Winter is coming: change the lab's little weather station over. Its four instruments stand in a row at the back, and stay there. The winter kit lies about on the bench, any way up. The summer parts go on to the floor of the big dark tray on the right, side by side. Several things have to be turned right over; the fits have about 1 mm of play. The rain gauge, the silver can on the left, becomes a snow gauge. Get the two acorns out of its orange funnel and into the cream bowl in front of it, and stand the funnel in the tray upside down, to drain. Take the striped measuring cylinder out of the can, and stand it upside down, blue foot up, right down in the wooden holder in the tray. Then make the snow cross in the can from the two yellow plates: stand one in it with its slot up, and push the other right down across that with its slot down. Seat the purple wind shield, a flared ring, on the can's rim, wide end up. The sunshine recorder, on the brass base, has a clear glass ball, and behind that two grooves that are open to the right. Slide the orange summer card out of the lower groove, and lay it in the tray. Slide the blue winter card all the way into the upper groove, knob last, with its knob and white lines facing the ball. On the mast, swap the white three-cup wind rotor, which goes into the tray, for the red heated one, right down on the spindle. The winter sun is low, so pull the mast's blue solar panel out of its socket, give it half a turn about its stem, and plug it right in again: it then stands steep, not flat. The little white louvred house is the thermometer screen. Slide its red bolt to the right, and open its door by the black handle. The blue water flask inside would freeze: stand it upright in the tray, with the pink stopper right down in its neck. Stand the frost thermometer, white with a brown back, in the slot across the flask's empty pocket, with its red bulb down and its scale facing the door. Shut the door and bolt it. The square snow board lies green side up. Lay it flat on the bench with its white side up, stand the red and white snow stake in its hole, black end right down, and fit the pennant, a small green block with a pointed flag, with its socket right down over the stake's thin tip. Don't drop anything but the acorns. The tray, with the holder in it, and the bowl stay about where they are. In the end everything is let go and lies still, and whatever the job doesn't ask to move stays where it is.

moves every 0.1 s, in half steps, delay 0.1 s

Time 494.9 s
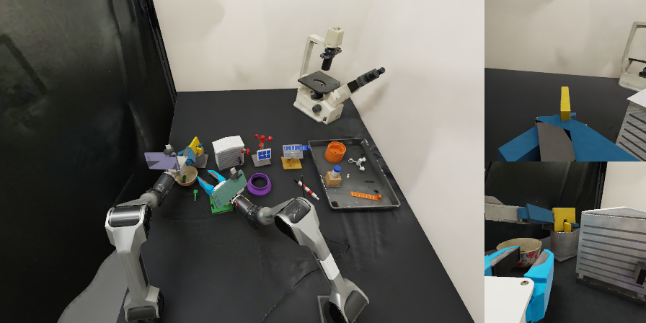C549 R456699400427508568569500573040 L444680429533497594593481467009

L502484499
L502476499
L501470497504502495492
L503462496505502493492
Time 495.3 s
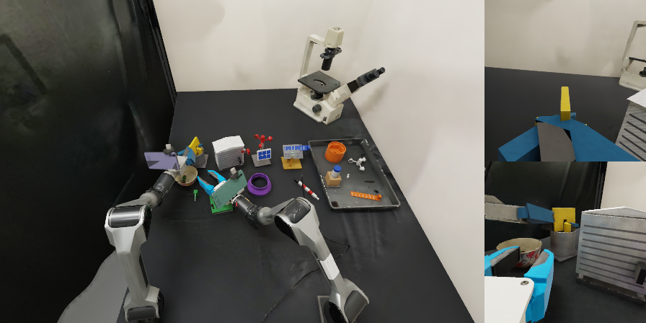C549 R456699400427508568569500573040 L444680429533498595593481468009

L503456494508502489492
L503448494509502488492
L502444492511502487492
L502440492512502489492
